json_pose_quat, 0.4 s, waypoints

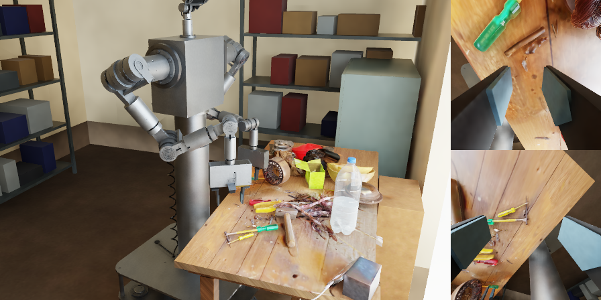R 327 -207 184, 0 0 -100, -76 -65 0, 82. L 169 304 51, 0 0 -100, 100 -8 0, 33. Base. Camera 997 -1389 879, -47 81 -34, 86 50 0
{"right": {"position": [0.327, -0.207, 0.184], "rotation": [0.001, 0.908, -0.419, 0.002], "gripper": 0.082}, "left": {"position": [0.169, 0.304, 0.051], "rotation": [0.001, 0.733, 0.680, 0.000], "gripper": 0.033}, "base": [0.000, 0.000, 0.000]}

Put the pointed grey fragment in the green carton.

{"left": {"position": [0.168, 0.306, 0.022], "rotation": [0.002, 0.688, 0.725, 0.001], "gripper": 0.026}}
